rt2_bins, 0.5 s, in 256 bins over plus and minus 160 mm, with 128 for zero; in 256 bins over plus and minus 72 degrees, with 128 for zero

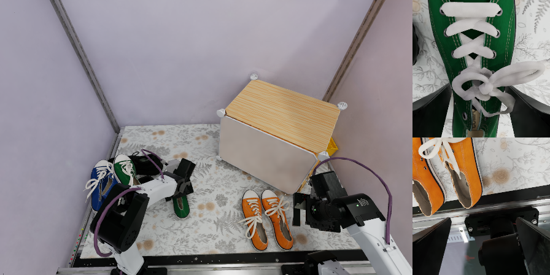R 130 -282 169, 33 -2 -94, -18 -98 -4, 86. L 324 186 28, 48 18 -86, 34 -94 -1, 69. Camera -110 64 894, 66 -1 -75, -2 -100 0

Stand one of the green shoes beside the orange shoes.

0 128 128 128 128 128 128 0 100 83 154 128 128 120 171
